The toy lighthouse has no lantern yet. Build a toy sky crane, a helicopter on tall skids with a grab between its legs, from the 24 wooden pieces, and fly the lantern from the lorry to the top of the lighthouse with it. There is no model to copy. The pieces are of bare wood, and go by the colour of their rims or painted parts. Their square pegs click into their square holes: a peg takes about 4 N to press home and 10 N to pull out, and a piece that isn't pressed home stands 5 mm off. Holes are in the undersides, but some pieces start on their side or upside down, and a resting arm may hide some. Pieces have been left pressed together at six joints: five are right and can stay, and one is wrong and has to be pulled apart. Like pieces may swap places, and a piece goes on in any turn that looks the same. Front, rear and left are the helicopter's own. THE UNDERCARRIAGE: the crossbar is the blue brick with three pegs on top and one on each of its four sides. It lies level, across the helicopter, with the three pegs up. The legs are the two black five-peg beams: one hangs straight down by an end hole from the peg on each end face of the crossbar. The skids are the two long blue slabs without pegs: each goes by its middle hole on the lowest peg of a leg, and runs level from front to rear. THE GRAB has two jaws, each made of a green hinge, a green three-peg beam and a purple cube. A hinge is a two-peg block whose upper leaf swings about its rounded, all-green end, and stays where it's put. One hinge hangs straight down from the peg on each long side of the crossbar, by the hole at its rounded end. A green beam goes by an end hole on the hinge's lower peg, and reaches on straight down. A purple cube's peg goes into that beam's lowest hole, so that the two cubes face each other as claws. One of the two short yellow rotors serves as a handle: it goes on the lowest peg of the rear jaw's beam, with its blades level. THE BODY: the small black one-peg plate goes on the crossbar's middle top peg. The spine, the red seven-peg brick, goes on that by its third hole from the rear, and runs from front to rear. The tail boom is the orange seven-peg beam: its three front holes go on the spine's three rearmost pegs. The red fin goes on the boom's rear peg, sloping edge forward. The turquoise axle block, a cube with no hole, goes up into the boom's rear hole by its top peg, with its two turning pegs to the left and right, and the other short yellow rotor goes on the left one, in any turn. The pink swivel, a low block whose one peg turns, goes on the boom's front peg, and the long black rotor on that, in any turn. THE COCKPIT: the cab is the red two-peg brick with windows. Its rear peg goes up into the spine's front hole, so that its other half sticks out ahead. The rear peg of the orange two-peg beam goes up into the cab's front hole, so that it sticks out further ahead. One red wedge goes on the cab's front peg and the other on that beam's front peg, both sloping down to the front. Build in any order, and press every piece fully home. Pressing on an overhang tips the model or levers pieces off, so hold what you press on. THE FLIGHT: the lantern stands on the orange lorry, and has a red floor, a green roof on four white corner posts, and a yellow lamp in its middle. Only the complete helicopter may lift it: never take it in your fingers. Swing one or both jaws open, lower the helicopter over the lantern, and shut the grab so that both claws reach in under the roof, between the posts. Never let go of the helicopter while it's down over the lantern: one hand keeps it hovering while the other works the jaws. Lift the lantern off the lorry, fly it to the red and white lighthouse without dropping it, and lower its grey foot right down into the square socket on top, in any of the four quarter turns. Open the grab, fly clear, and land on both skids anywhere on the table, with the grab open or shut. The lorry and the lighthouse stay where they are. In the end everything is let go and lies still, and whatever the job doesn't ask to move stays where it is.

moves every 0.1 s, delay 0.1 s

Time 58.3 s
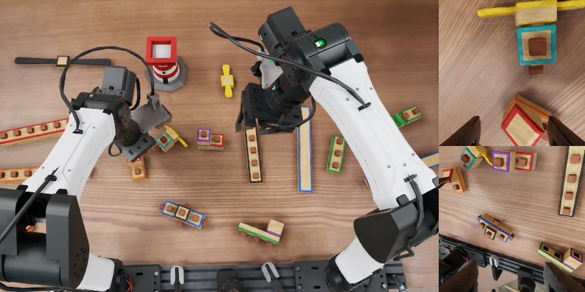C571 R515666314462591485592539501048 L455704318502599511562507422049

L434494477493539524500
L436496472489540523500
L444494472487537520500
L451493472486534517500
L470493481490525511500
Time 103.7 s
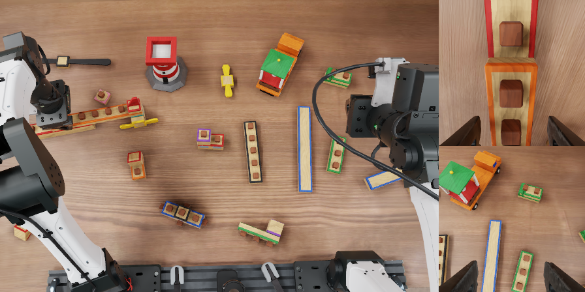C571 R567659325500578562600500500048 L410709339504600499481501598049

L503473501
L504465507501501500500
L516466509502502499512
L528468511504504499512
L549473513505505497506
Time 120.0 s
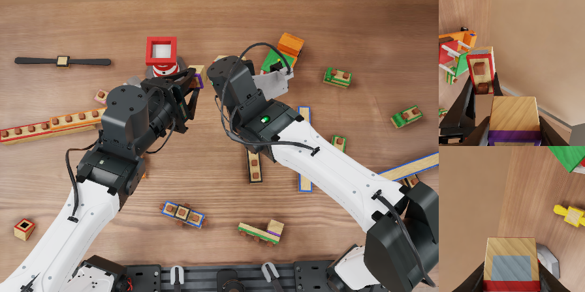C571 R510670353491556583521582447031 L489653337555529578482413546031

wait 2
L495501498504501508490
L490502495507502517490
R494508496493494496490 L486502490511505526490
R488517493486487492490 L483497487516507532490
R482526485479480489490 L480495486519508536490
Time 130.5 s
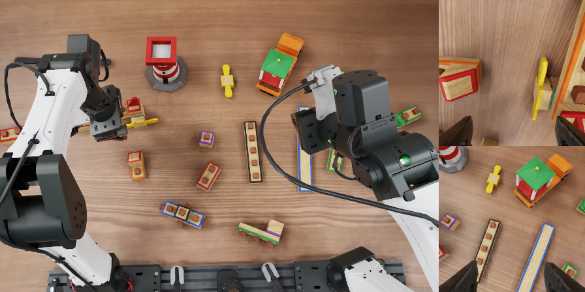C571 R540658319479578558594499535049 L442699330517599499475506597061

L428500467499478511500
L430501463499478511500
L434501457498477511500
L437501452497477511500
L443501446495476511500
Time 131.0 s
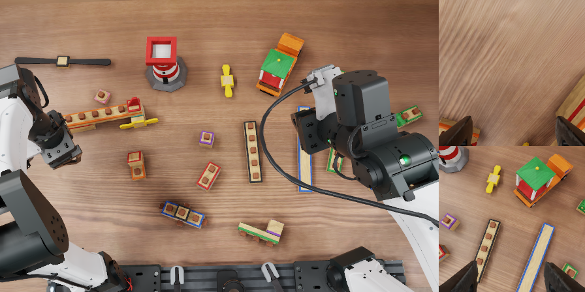C571 R540658319479578558594499535049 L414701314508600499444506583061

L446502443495476511500
L453503440494476510500
L458503437494476510500
L467502440493479509500
L473501445493481508500
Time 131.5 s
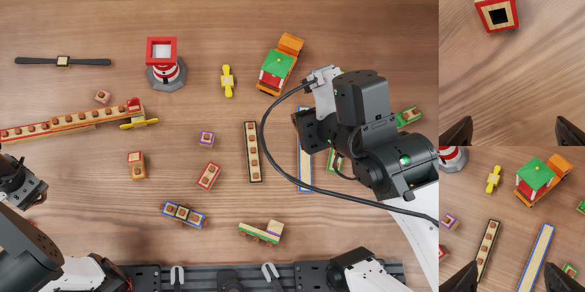C571 R540658319479578558594499535049 L396704290502600493419506558061

L482499465495488507500
L489497481497494506500
L493496492499498505500
L494496494499499504500
L494497494499499504500
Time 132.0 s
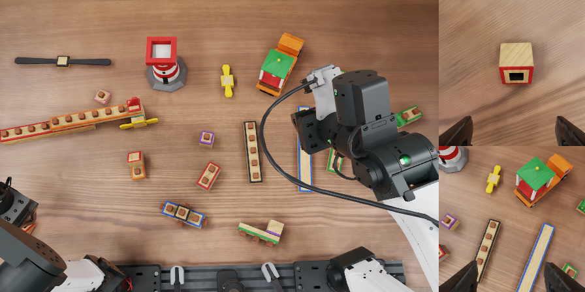C571 R540658319479578558594499535049 L392705280500599489412505547061

L494497494499499504500
L495497495499499503500
L497498497
L498499498
hold
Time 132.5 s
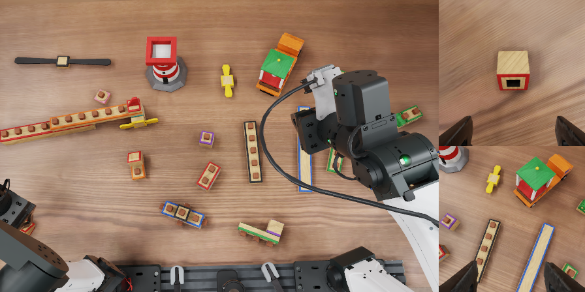C571 R540658319479578558594499535049 L390704278497599488411503546061

hold
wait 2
L500510499
L500521497500499500500
L501526495
L502527494498499497500
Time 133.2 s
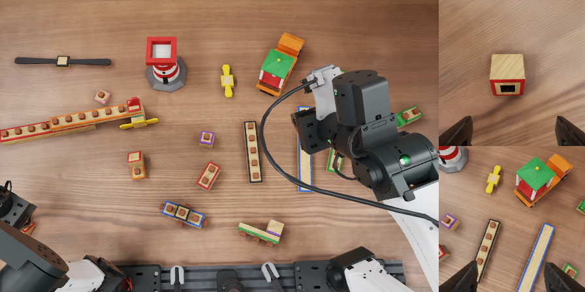C571 R540658319479578558594499535049 L389707278494599489411500546061

L502526495498500497500
L503525494497500496500
L503521495497501496500
L503519496498501497500
L503515496498502497500
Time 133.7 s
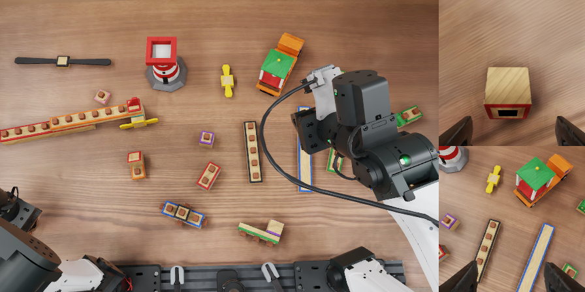C571 R540658319479578558594499535049 L389715277494599489410500544061

L504512496498502497500
L503509497498502497500
L503507498498502497500
L503507498498502497500
L503507498498502497500
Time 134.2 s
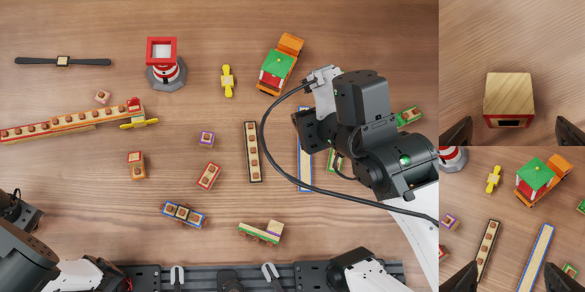C571 R540658319479578558594499535049 L389717276494599489410499544061

L503507498498502497500
L503505499498501498500
L502503500499501498460
L501501500499501499460
L500500500500501500461
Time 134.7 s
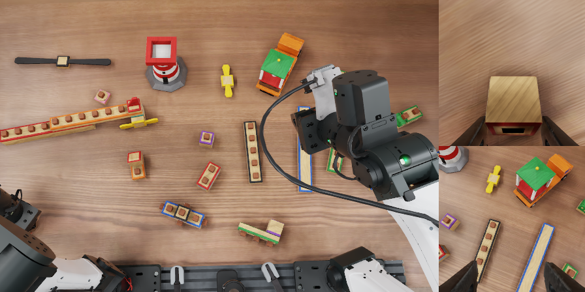C571 R540658319479578558594499535049 L389719276497599488411503545035

L500500501500500500470
L500500501500500500471
L500500500500500500471
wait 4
R492498503495503508512 L501490502500501500490
R484496507491505515512 L501481504501502500490
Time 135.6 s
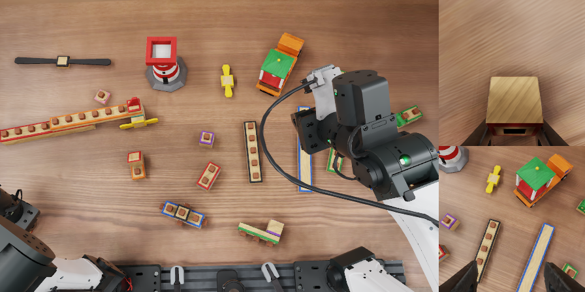C571 R540658319478578558594500535052 L390719276497599487411503545030

R475493511485508523506 L499475516504509502490
R469489513482511529500 L492470530510515505490
R466486513478513533500 L492472547515525507490
R464485512476514534500 L497477557518533506490
R464484513473514534500 L503480564520539506490
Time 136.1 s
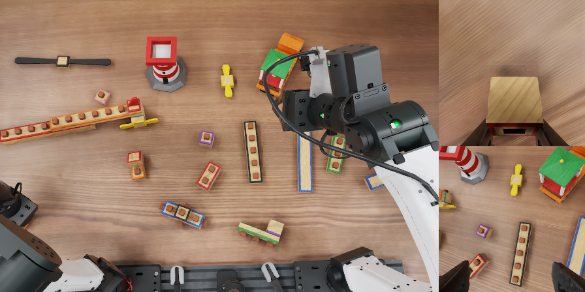C571 R532657324463581546593531521060 L390714282494600492419500559030

R465484512472514534500 L505479567521542506490
R467484513470514533500 L510476568522544508490
R468484511469514532500 L513474568522545509490
R469483512467513531500 L519471566521546510490
R471482512466513530500 L524470563520546510490
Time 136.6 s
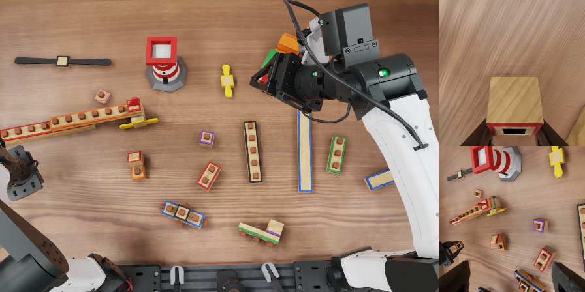C571 R520652331439575527574565486060 L393710306487597521461476589030

R474482513466512529500 L529467561520545511490
R476482512465511528500 L531464559521545512490
R480483510467509525500 L535461557522545514490
R482484509470508522500 L537459554522544515490
R487487505479505515500 L542457550523544516490
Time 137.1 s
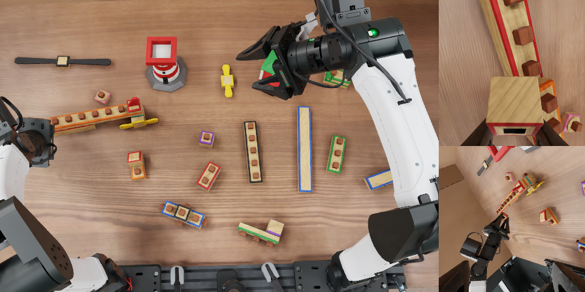C571 R513648338421560510547571447060 L404702328492588547517454587030

R492490502487502510500 L545456547523544516490
R495493500493500506500 L549456542523543517490
R497495501496500504500 L551456539524543518490
R497497501497500502500 L554456534525542519490
R497498502498500502500 L556458529526541519490
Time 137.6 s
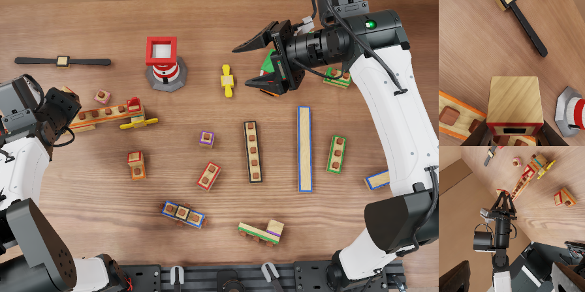C571 R511646338416553506538567437060 L421692345506572569566446551030

R498499502 L559461523527540520490
L560465517526540520490
L562467510526539520490
L563466507527538520490
L564468501528537520490
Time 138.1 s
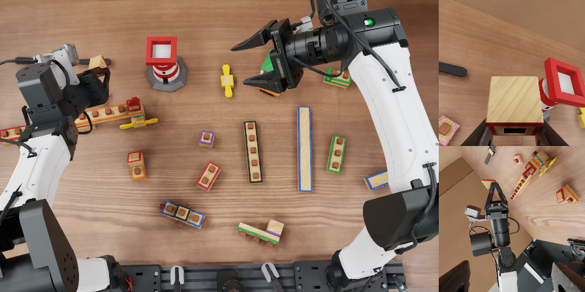C571 R510646339415552504537567435060 L441680355526551582592460496030

L565469498529536520490
L564470492530535520490
L564471488531534520490
L562473483532533519490
L562474479533532519490
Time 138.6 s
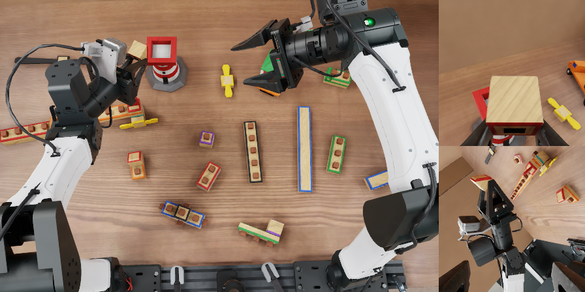C571 R510646339415552504537567436060 L464671355550529582586497449030

L560476474533531518490
L559478471534530518490
L555480468535529516490
L553482465535528515490
L546487465531524513490
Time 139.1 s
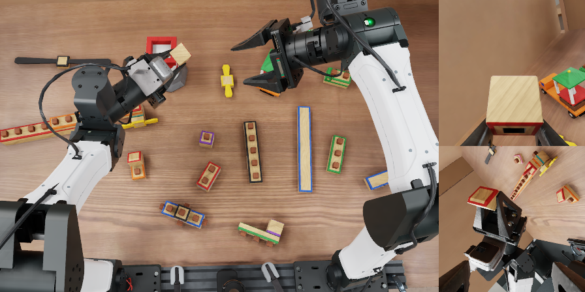C571 R510646339415552504537567436060 L485661347572507569560543432030

L541490466529522512490
L527494475519515508490
L516498484511510505490
L508500490505506502490
L506499491503505501490
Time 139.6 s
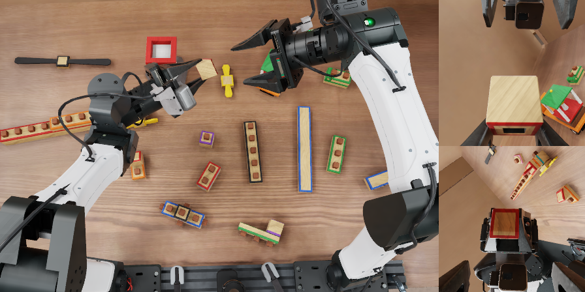C571 R510646339415552504537567436060 L495659340583500555541568439030

L506500492501505500490
L506500492501505500490
L505499494500504500490
L504500496
L502500498
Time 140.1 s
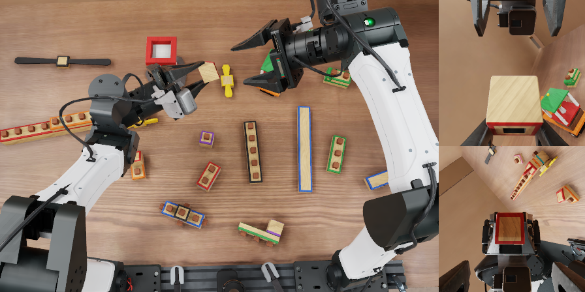C571 R510646339415552504537567436060 L496659339585499552538569439030

hold
hold
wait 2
R490504498500499500500
R479509497
R476515495497499499500
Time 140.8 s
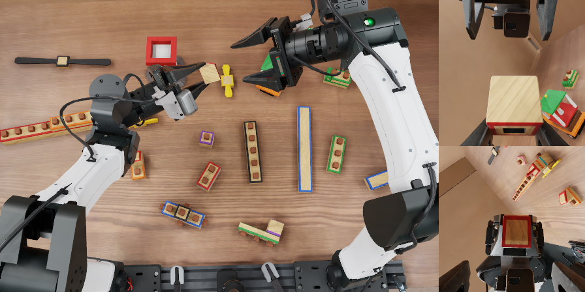C571 R509645340414551506537570438060 L497659338586499551538569438031

R476521490493499498500
R481519493494500498500
R484519495494501498500
R487519495494501498500
R489519495494501498500
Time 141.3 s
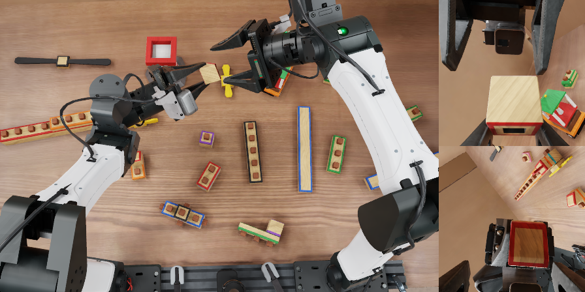C571 R501647340414550506537571440060 L497659338586499551538569438031

R492517494494501498500
R494516494494501498500
R496514494494500498500
R497513494495500498500
R497512494495500498500
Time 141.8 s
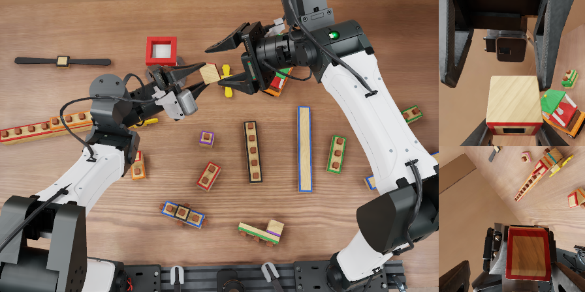C571 R499649340414550506537570438060 L497659338586499551538569438031

R497512494495500498500
R497512494496500498500
R498511495496500498500
R499507497498500499460
R500503499499500499460
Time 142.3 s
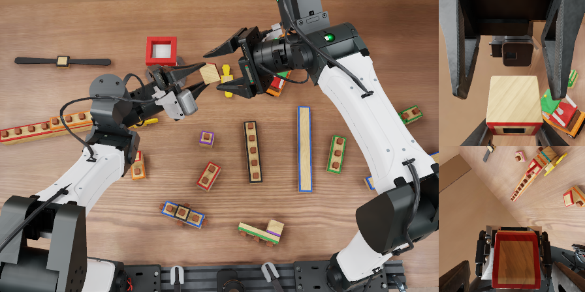C571 R498652339415552504538567436050 L497659338586499551538569438031

R500502499499500500460
R500499499500500500470
R500500499500500500470
R499500499500500500470
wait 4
L500499499501500500520
L500499499501500500520
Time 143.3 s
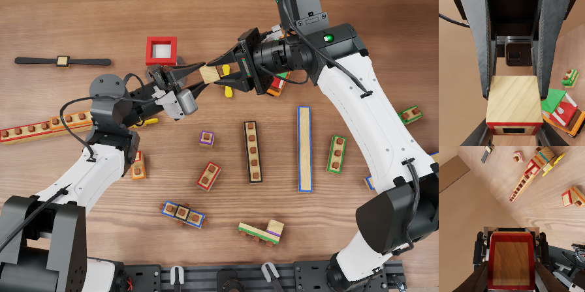C571 R498653339415552504538566435031 L497659338585500552538569438032

L500499499501500500516
R501496502
R502496502
R502496502
R502496502 L489500496
R502496502 L479501493499499500500
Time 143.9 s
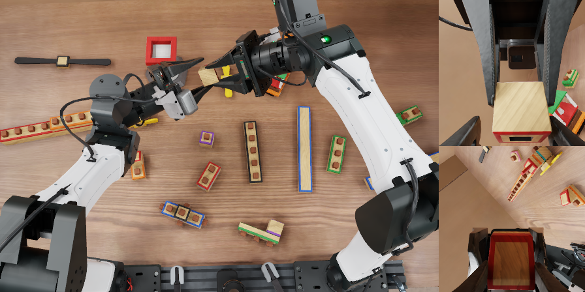C571 R497653338415553503538565435031 L497659338586499552538569438049

R501496501 L470502487
R500496501 L464502486499499501500
R492507492499500491490 L468514492493499502500
R483519483496500482490 L473525500487499504500
R479529473497499470490 L481545510479499508500
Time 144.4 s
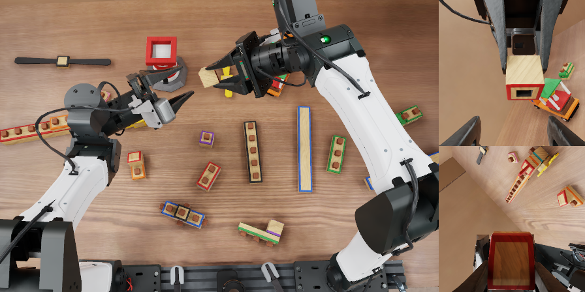C571 R497655336418557502541562434031 L486661334585503553538566435049

R479537470498499463490 L486555517476499511500
R489540471503500457490 L491556517477501514500
R498539473507500455490 L492557514477502516500
R508530475512498454490 L491555504478504517500
R514523478516497455490 L491553497478507517500
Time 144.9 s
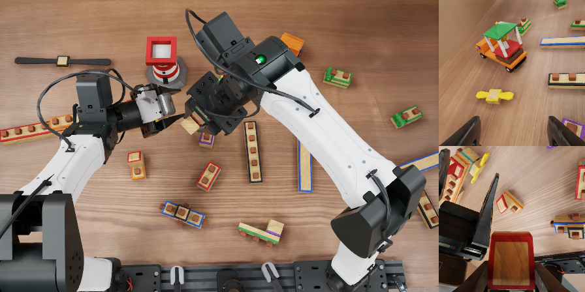C571 R488667317454588493571533438031 L483686333583539540530529409049

R515522487520496459490 L491550488480510515500
R515524493521495463490 L492547484482512514500
R514541500518496470490 L493545484486512511500
R514558503515497475490 L494545487490511508500
R517570501511499479490 L495531494495507505500
